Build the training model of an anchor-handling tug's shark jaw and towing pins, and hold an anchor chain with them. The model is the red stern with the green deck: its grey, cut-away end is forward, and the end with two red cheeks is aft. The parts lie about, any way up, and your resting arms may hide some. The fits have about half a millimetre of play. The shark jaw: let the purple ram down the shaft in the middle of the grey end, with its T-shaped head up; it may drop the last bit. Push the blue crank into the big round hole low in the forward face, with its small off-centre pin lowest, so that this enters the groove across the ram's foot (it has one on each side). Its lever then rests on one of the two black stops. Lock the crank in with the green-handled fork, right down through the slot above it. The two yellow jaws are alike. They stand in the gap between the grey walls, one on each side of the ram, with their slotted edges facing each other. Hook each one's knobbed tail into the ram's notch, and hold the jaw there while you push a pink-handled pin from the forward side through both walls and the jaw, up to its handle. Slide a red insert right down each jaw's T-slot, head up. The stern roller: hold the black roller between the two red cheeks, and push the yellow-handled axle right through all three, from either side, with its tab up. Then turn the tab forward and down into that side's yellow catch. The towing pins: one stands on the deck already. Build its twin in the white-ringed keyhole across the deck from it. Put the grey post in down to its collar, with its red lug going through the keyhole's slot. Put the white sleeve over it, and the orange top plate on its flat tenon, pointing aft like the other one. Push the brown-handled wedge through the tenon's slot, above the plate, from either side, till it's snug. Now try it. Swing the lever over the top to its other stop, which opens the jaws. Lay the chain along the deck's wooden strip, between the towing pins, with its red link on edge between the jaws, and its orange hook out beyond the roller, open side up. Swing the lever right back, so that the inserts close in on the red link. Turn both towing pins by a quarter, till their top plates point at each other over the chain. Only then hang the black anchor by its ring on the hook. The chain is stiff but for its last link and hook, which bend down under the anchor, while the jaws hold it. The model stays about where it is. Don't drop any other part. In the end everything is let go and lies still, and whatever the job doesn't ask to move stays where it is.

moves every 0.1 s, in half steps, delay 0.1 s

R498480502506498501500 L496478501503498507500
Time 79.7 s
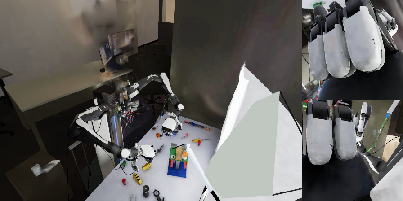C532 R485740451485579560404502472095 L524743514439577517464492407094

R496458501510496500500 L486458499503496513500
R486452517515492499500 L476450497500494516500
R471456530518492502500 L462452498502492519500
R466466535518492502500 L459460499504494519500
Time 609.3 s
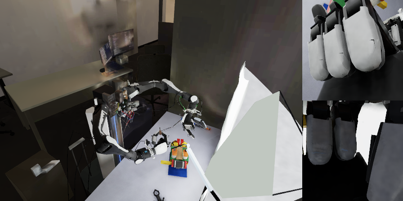C532 R514714487514430570402481502013 L583708482563559450423542453089

R519458508531502501490 L558486480499494485500
R521452507535502499490 L549484480499496487500
R521450505539500500490 L528490486500498492500
R520452504539500500490 L510494492
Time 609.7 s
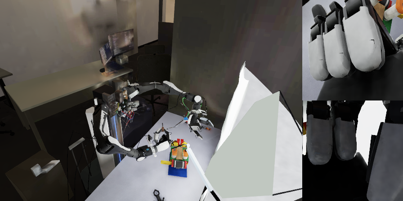C532 R518706487517417553402480499013 L594705479570553452429549449089

R520456502539500500490 L501498496
R518456502539500500490 L501498496
R518458500539500500490
R517460498539500500490
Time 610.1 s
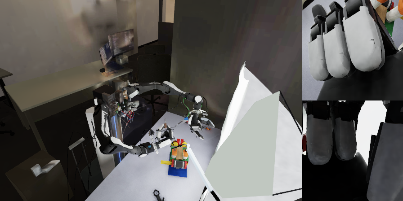C532 R522698485518406528402480495013 L594705478571552452429550450089

R517464496539500500490
R515466495539498500490
R515470495539498500490
R514472493539498500490
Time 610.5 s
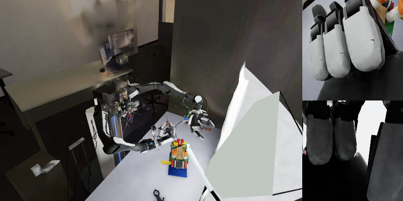C532 R525691483519402502402481491013 L594705478571552452429550450089

R514474493538500502490
R514478491536500502490
R512480490539498500490
R513484488539498500490
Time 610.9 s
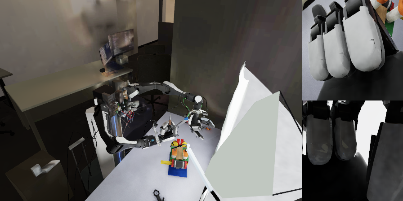C532 R528687480520404479402482487013 L594705478571552452429550450089

R513488488538498502490
R515490489538500502490
R513492488538500502490
R512494490538500502490
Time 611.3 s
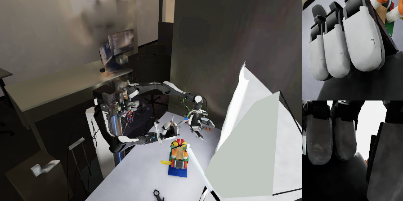C532 R531685475521416451403485483013 L594705478571552452429550450089

R512500490538500502490
R512502490538500502490
R510506490536500504490
R510508490536500504490
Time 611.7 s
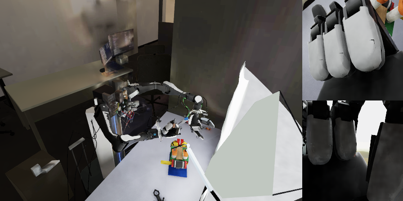C532 R534686471522432430403488480013 L594705478571552452429550450089

R510512490538500502490
R510512492538502502490
R510514494536502504490
R509516496536502504490
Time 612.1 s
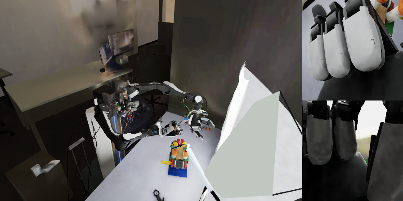C532 R536689468522454414403491480013 L594705478571552452429550450089

R510520494536504502490
R510522494536506502490
R507522495536506502490
R507522497536506502490
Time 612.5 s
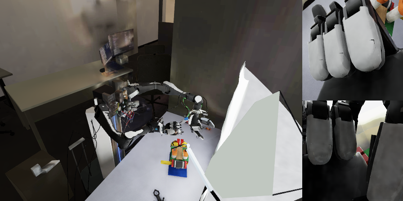C532 R537694465520479404402494481013 L594705478571552452429550450089

R506522499536506502490
R506524501536506502490
R505524505534508501490
R503526507534508501490
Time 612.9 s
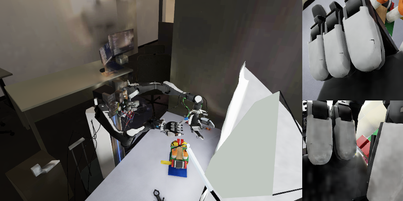C532 R538700464515505401401497485013 L594705478571552452429550450089

R504524511537508500490
R503524513535510499490
R503522515535510499490
R502522519535510498490
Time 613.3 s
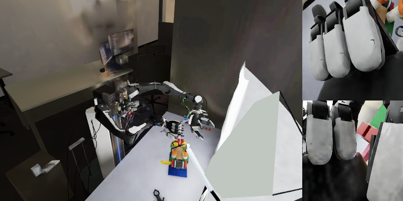C532 R538705465509528404400499491013 L594705478571552452429550450089

R502520521535510498490
R501518523533510497490
R499516524535510499490
R499514524533510499490
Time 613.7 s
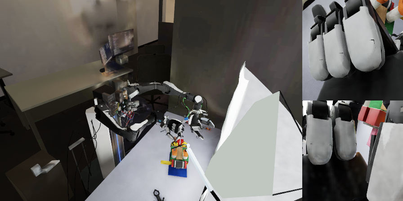C532 R537712469501554416400501499013 L594705478571552452429550450089

R502506517521506498490
R501502513521504498490
R499508512527506500490
R501502506518504500490
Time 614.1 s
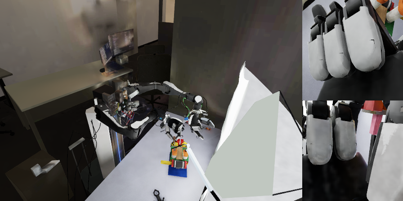C532 R536714472497569428400501505013 L594705478571552452429550450089

R502496500515502499490
R501500496516504500490
R498500489508502500490
R499498485500500502490
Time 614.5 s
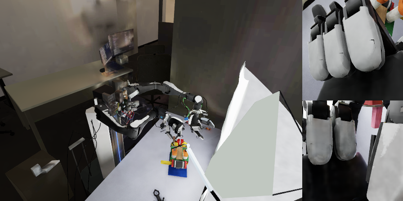C532 R536715472495577436400500508013 L594705478571552452429550450089

R497502485
R499502485
R500502492
hold
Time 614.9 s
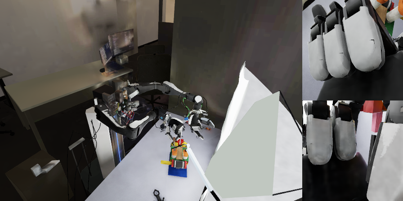C532 R536715470494577436400500508013 L594705478571552452429550450089

hold
hold
R501498494502498502491
R505494489503498503491
R503494486
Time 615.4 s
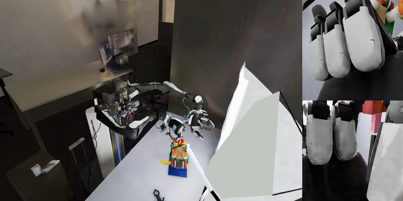C532 R536715469494577436400498507013 L594705478571552452429550450089

R503494488
R498502489500500502491
R498504489
R498502489
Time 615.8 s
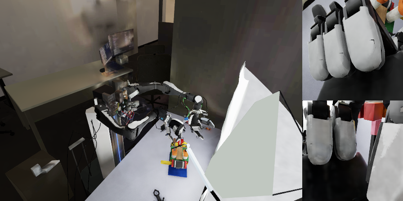C532 R536715467493577437400497507013 L594705478571552452429550450089

R498500489
R498500491
R499500494
hold
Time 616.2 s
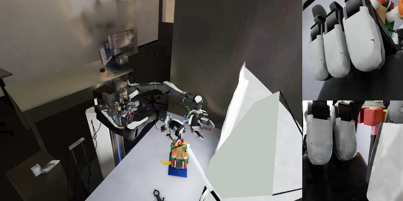C532 R536715466493577437400497507013 L594705478571552452429550450089

hold
hold
R500500498498498500491
R499500494
R498502491
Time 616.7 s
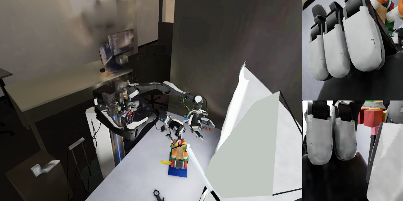C532 R536715465493577437400497507013 L594705478571552452429550450089

R498502489
R498500489
R498500491500498500491
R498500491
